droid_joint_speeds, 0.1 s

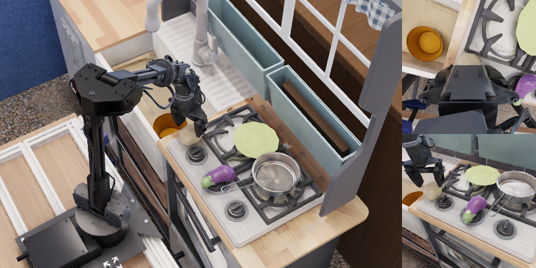R joints 29 8 30 -10 51 14, 258 112 50, 7 -12 -99, 32 -94 13, 52. Camera -148 -586 1102, 31 51 -80, 85 -53 0

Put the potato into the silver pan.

[-0.01, 0.14, 0.08, -0.04, -0.25, 0.05, 0.08]
